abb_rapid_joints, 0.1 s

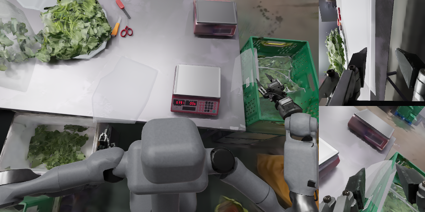R joints -151 43 136 122 54 -18 -33, 389 -499 308, 92 8 -39, 31 -76 57, 44. L joints 25 19 100 -134 26 28 -61, 220 335 9, 93 -12 -35, -35 4 -94, 39. Camera -13 37 1075, 33 -2 -94, -4 -100 1
T_ROB_R: MoveAbsJ [-150.8,42.8,135.9,122.2,53.9,-17.7,-33.0], vmax, fine, tool0;
T_ROB_R: g_MoveTo 44.4;
T_ROB_L: MoveAbsJ [25.1,18.6,99.8,-134.0,25.9,28.5,-61.3], vmax, fine, tool0;
T_ROB_L: g_MoveTo 39.0;

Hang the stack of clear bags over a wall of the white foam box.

T_ROB_R: g_MoveTo 45.0;
T_ROB_L: MoveAbsJ [23.9,17.8,97.1,-134.3,24.6,28.5,-59.0], vmax, fine, tool0;
T_ROB_L: g_MoveTo 40.0;
